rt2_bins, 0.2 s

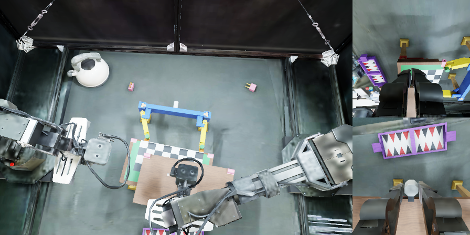R -188 -29 181, -3 -2 -100, 14 99 -2, 20. L -52 196 222, -4 -32 -95, 99 -12 0, 0. Camera -184 -12 924, 35 0 -94, 4 -100 1

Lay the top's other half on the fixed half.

0 139 137 126 128 128 127 255 128 128 128 128 128 128 255
